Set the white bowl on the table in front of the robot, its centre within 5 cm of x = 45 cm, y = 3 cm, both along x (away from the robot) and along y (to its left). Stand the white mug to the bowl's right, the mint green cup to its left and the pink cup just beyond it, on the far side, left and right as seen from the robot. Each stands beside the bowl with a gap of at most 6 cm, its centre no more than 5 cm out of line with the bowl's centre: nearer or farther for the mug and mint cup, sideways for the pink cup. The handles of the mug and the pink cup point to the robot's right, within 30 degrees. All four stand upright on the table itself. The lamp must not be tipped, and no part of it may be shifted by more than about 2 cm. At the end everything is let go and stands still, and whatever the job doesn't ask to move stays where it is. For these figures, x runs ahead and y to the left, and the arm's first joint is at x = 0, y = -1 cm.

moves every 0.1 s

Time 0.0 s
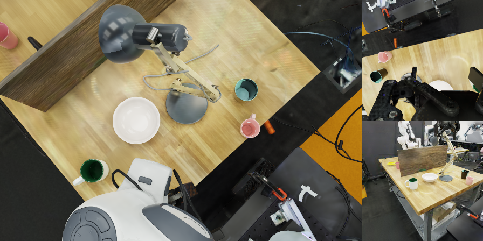C582 R494673229519598499412517455088e583584170

R493518508501492499489
R486536517503485498489
R480552524504481498480
R479551526504479498488
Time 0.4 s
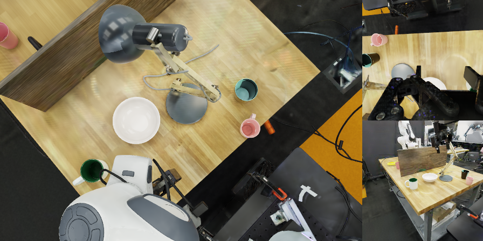C582 R489686234521598506423520439075e576583176

R479548525504479499477
R479549524505479499487
R480551525505479499480
R480550526505479500490
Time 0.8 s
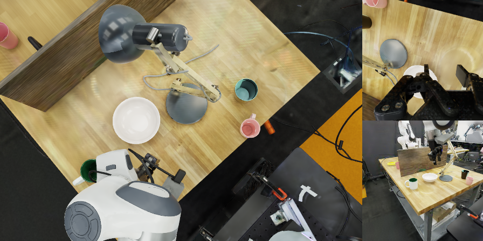C582 R480710245518596521451527417048e562586190

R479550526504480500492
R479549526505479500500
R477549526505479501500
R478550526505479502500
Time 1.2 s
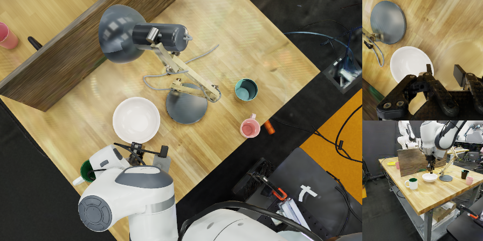C582 R471731255509595531479532408044e549594203

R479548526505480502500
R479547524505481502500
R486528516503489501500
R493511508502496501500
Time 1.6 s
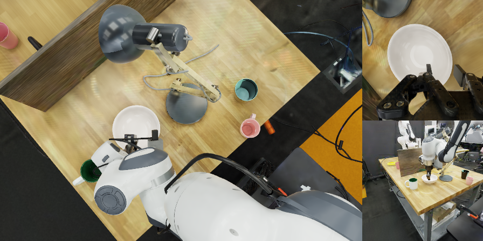C582 R464748263500593536499536407044e539603214

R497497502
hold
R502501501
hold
